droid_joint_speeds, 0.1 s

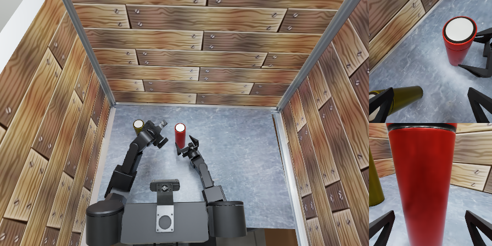R joints -11 4 13 -68 -2 17 -14, 513 -74 98, 88 47 0, 47 -88 1, 99. L joints 28 -8 -21 105 18 -23 -85, 481 60 270, 60 -30 -74, -69 -67 -29, 100. Camera -93 -45 1311, 52 -3 -86, -3 -100 1

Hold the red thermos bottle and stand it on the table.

[-0.21, -0.07, 0.03, 0.32, 0.03, -0.02, -0.10, 0.01, 0.62, -0.24, -0.67, -0.44, 0.61, -0.10, -0.25, 0.01]
